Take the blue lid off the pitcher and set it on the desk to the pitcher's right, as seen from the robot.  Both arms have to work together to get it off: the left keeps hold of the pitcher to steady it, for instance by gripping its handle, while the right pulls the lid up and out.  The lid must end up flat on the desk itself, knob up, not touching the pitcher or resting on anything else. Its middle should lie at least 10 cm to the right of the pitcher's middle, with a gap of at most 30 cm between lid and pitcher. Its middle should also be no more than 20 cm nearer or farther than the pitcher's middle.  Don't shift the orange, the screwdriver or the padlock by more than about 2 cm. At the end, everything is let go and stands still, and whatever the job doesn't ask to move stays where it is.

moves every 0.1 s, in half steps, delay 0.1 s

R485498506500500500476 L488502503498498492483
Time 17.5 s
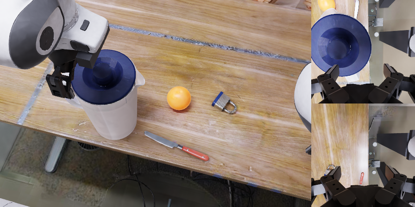C561 R579646313498600499475499403085e550560199 L456643344499600502474501403085e427561227

R470496512500500500476 L477502506498496486483
R438490522500500500478 L459504511495494472484
R408488534500500500493 L446506514494494462500
R372482548 L438508516494492454500
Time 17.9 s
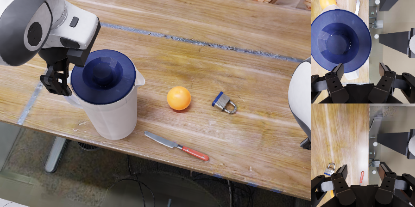C561 R575645314499600500476500403061e550560199 L452644345505600500477501403068e426561228

R349480556 L437510518494492452500
R333480564 L439512520493492450500
R328484569 L443514521494492452500
R324488572492502502500 L444516525492492453500
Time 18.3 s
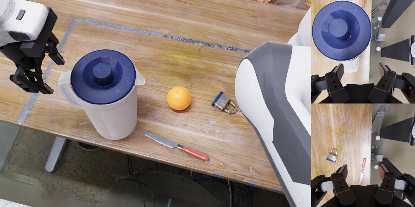C561 R554641321500600503476503403061e550559201 L442645347528596499482504402068e422561229

R325492576492502502500 L443518527490494453500
R324496579493502504500 L441522528488494454500
R323498581493502504500 L442524530488494454500
R321500583493502506500 L444530531488494454500
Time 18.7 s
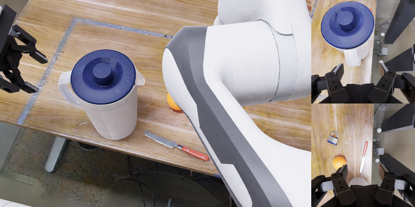C561 R529638330502600503477503403061e549556211 L432647349550587500489506401068e419559235

R319502584493502506500 L448534532488496454500
R317506584493502504500 L457544534488496455500
R319510584492502502500 L464554536488496455500
R326514584494502500500 L480564534489496457500
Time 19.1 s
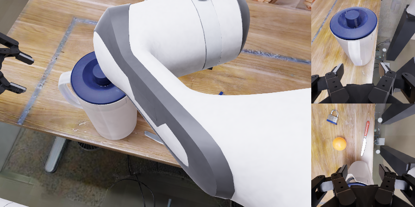C561 R502636339500600503477503403061e548553228 L424651351570571500495505400068e417556249

R329516583494502500500 L494572533489496459500
R350518576494502500500 L503568526490498470500
R369518569492502500500 L508560523492500477500
R404516554492502500500 L507540519495502487500
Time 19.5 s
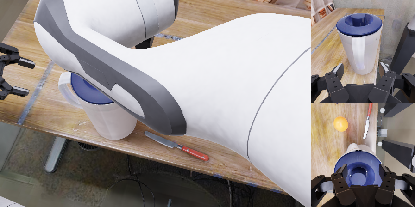C561 R478637348500600503477503403061e546555248 L423659354584555500500501400068e421554270

R430514541492502500500 L504522515496502493500
R459510527493502498500 L501506512
R481506515495502497500 L501496510
R492504508497502495500 L502494508
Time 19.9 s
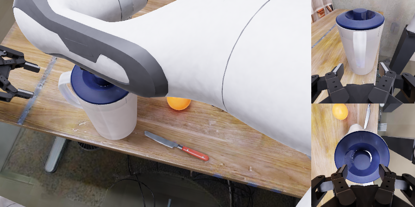C561 R468638354498600501478501403061e544559260 L423664355585552498499498400068e425556281

R497504505497502495500 L502496506
R499504502497502495500 L503496505
R497506503 L503500505
R497508503 L503500505
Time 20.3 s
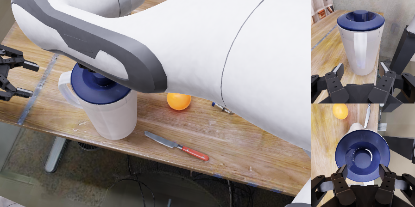C561 R468637354498600501478500403061e544559261 L423663355586552498499498400068e425556281

R497508503 L503502505
R497508503 L503502505
R497508503 L503502505
R497508503 L503502505
R495508503 L503502505
R495508503 L501502504
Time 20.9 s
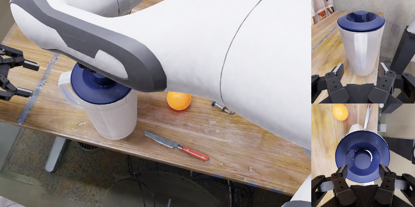C561 R468638354500600500477500403061e544559262 L424663355586551499499499400068e425556281

R497506503 L501504502
L498504501
hold
R501496498
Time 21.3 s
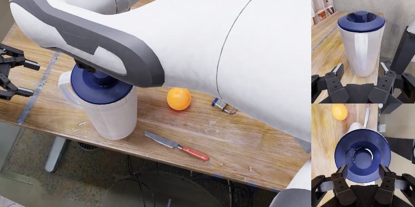C561 R467639355500600499477499403061e544560264 L424663356586551499499499400068e426556282

R501496498
R501496498
R503498497
R503498497
R504500499
R504500499
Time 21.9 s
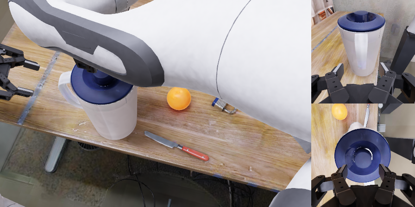C561 R467639355500600499477499403061e544560264 L424663356586551499499499400068e426556283

R504500499
R504500499
R503500497
R504508499 L508504500
R504516499 L516508500
R504532499 L531518500
R504548499 L545526499
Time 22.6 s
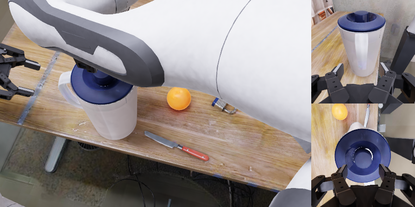C561 R467639355500600499477499403061e544560264 L424663356586551498499499400068e426556283

R504564499 L557536498
R502574501 L564544498501500502500
R501570504 L561542497
R501562504 L552538495
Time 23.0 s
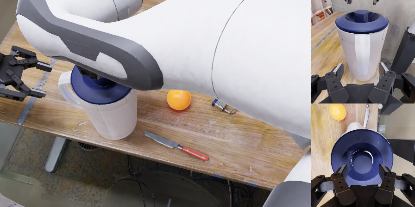C561 R467646354501600498477498403061e544561266 L432666357587550497498499400068e427556284

R503546505 L538530494
R503534505 L528524495
R503526505 L520518497
R503524505505502503500 L518516497
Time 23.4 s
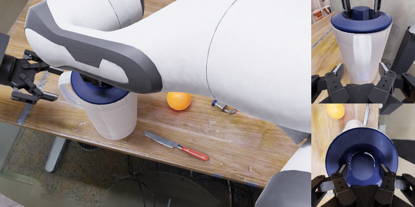C561 R467652354501600497477498403061e544562267 L437670356587550496497498400068e428556284

R503520505505502503460 L516514498503498503460
R505518505505502503460 L512514497503498503460
R505516505504500501460 L510512497503498503460
R505514505504500501460 L510510497503498503460
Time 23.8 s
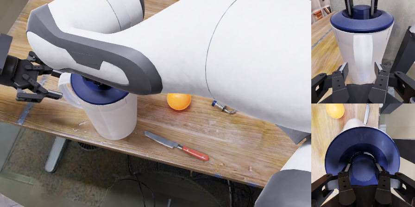C561 R467653354501600498477498403043e544562267 L438670356587550497497499400043e429556284

R505514505504500501460 L508508498501498504465
R505514503504500501460 L508508498501498504472
R505514503 L508508498501498504472
R505514503 L508508498501498504472
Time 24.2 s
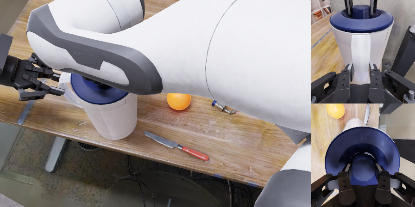C561 R467653355501600498477498403043e544562267 L438671356587550497497499400028e428556284

R505514503 L508508498
R505514503 L508508498
R505514503 L508508498
R505514503 L507508496
R505504503 L507508496
R505496503 L507508496
R505484503 L507508496
R505474503 L507508496
R505452503 L507508496
R505432503 L507508496
R502408501 L507508496
R502388499 L507508494
R503398495 L504508493
R502414493 L504508491
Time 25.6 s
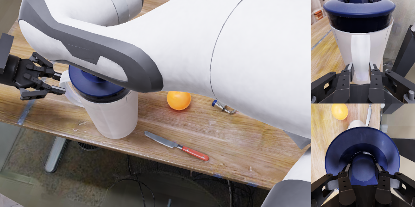C561 R467644356501600501476501403043e544561265 L439671357586551498497500400028e428556283

R504444491 L502508491
R503466489495498503490 L502508491
R503480487493498504490 L500508492
R502484485493498504490 L500508492
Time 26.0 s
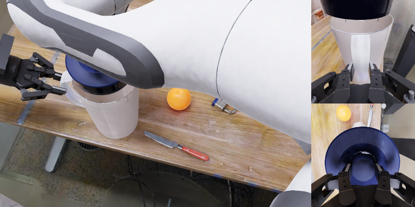C561 R467637357502600503476503403043e544560264 L439671357586551499498500400028e428555282

R500484485493498504490 L500508492
R500484485493498504490 L500508492
R500484485493498504490 L500508492
R500484485493498504490 L500508492
R498482486495498503490 L500508492
R498482486495498503490 L500508492
R499484490495498503490 L500508492
R501484489495498503490 L500508492
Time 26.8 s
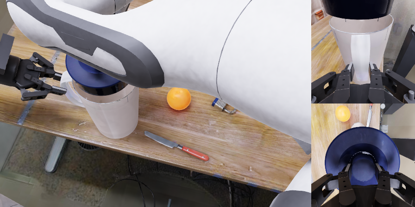C561 R468637356502600502475502403043e544560264 L439671357586551499498500400028e428555282

R501484489495498503490 L500508492
R499484490497498503490 L500508492
R499484490497496503490 L500508492
R499484490497496503490 L500508492
R500484492497496503490 L500508492
R500484492 L500508492
R500484492 L500508492
R500484492 L500508492
R500484492 L500508492
R502486491 L500508492
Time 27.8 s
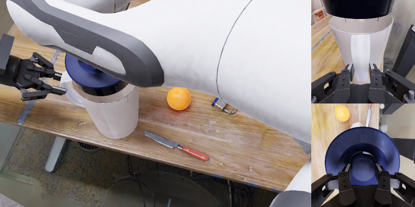C561 R467636356501600501476501403043e544560264 L439671357586551499498500400028e428555282

R502490493 L500508492
R503494495 L500508492
R501498496 L500508492
L500508492
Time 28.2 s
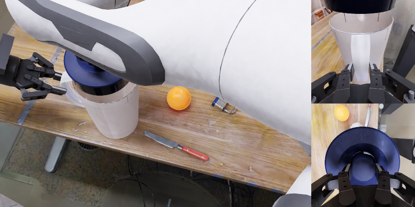C561 R467635355501600500477500403043e544560263 L439671357586551499498500400028e428555282

L500508492
L500508492
L500508492
L500508492
L500508492
R517500495 L500508492
R533500493 L500508492
R567502487 L500508492
R596504479 L500508492
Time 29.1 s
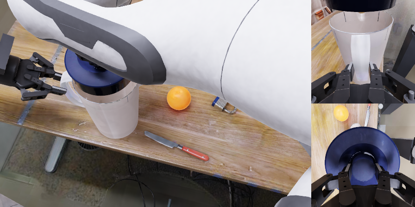C561 R469634355500600499477499403043e544559261 L439671357586551499498500400028e428555282

R637506471 L500508492498500501540
R664506464 L500508492498500501540
R684506459506504498490 L500508492498500501540
R693508456508504498490 L500502494498500499540
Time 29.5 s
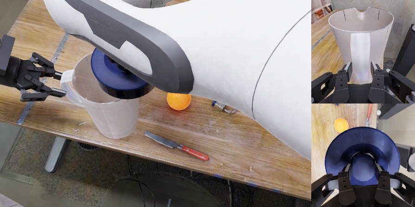C561 R486634352500600496478496403043e547556251 L439672356585552499498500400043e428555282

R695512454508502498490 L498492499499502496535
R692518452508502498490 L493488504499500498522
R686530454508502500490 L483482505501500498509
R683540457508502500490 L474476505
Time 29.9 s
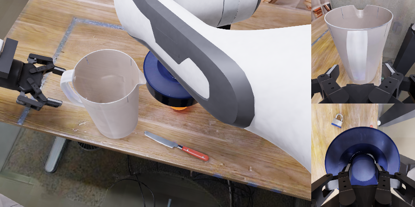C561 R515633346500600497478497403043e550553235 L440673355585552498498499400085e428555282

R677560458508502498490 L454464506
R674578461506502498490 L436452506
R658604463505502497490 L412438504
R646626466505500497490 L399428499499506496500
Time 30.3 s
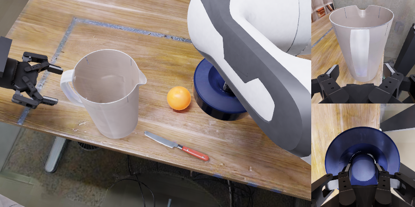C561 R542639341498600498477497403043e552553224 L436671357585552501501500400085e427555282

R623652472505500495490 L398428495497506497500
R605668475504500493490 L405436493496508499500
R578684482502498491490 L424452493494508500500
R560696491500498492490 L440466493492508502500
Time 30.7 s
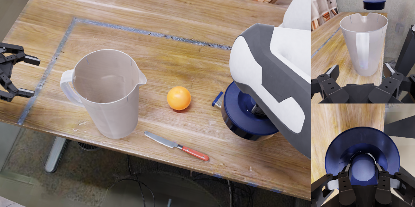C561 R560659336497600500475499403043e553553225 L424662358586550503502503400085e425556281

R539700500498496492490 L460480490490510503500
R526702506498496492490 L472488489490510503500
R517684510498496494490 L478490487490510501500
R511664512497496495490 L480490487490508501500
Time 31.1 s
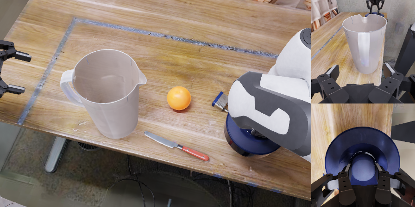C561 R565685334498600501475500403043e556553238 L420660358586551503502503400085e425556282

R507630511 L480490487492508500500
R505600511 L480488487492508500500
R504574514 L481486489492508500500
R504556515 L481486489492508500500
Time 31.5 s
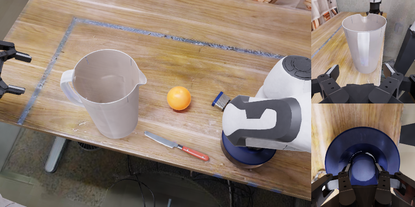C561 R566703333499600499477498403043e560556255 L420661358586551502501503400085e425556283

R503538518 L481486489492508500500
R503528518 L481486489492508500500
R500520516503500497518 L481488489492508500500
R500518516503500497518 L483488490494506500500
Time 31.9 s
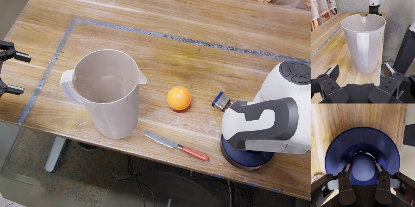C561 R567706333499600499477498403043e561557259 L419660358586551501500502400085e425556283

R500516515503500497518 L487492491494504500500
R499516513501502498512 L494494491
R499506511 L497494490
R499494511 L497492490
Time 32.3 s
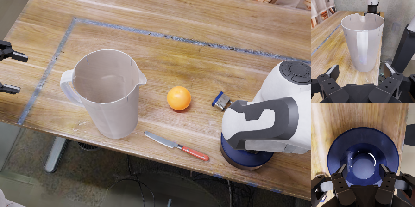C561 R567706334499600499477499403061e561557259 L418660358586552500499501400085e426556285

R498472509 L497492490
R500450506 L497492490
R499420502 L497492490
R496400501 L498492494
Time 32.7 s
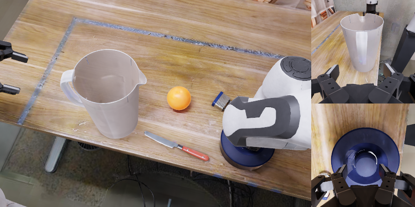C561 R567703335500600499477499403061e561556256 L418660357586551499498500400085e426557285

R495398497502500499524 L499496496
R493404496502498499524
R490430494502496499522
R490452494499496498510
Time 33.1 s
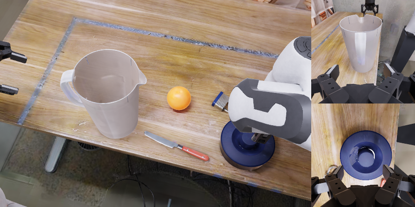C561 R568688336500600500475500403080e558553245 L417659357586551498498499400085e426557285

R489478497
R489494497
R489504499
R489506499
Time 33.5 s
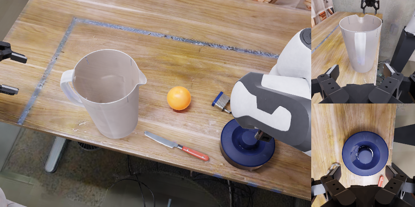C561 R568683335500600501476501403085e556553239 L417659356586551498498499400085e426557285

R491506498
R489506499
R490506501
R490506501
R492506500
R492506500
R492506500
R492506500
R492506500
R492506500
R496506501
R500506500
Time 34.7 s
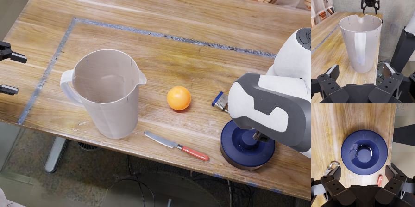C561 R566683335500600500477500403085e556553239 L417659356586551498498499400085e426557285

R504506501
R504504501
R504504501
R504504501
R504504501
R504504501
R504504501
R504504501
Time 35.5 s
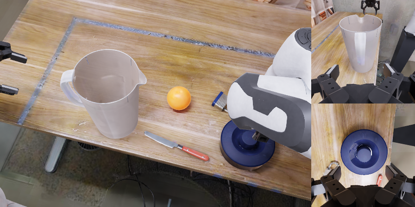C561 R566683335501600500477500403085e556553239 L417659356586551498498499400085e426557285

R502504501
R501504502
R499504502
R499504502
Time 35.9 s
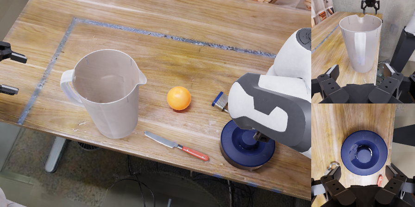C561 R567683335501600500477500403085e556553239 L417659356586551498498499400085e426557285

R499504502
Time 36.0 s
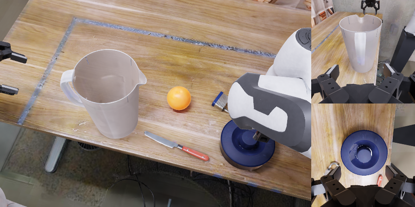C561 R567683335501600500477500403085e556553239 L417659356586551498498499400085e426557285

done
